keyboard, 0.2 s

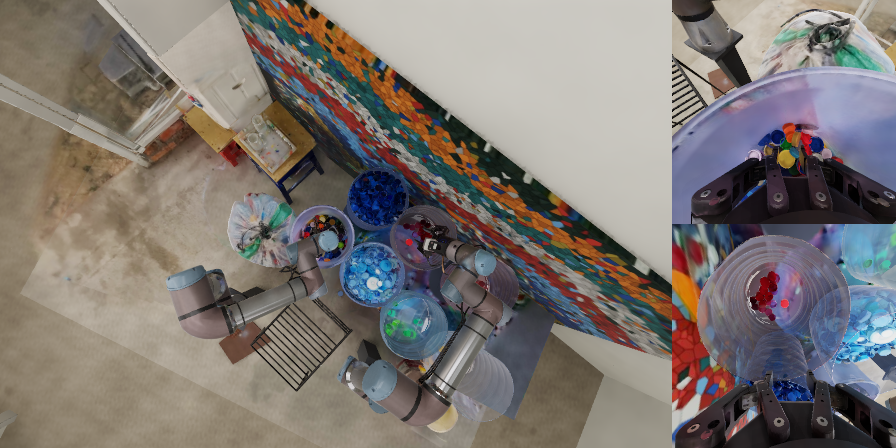R 342 1232 64, -43 84 34, -63 0 -78, 56. L -116 1424 39, -28 96 0, -9 -2 100, 35. Camera 1569, 0 100 9, 100 0 0

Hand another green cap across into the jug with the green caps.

R> a4 q1 x1 L> a1 f4 e1 j1 x1
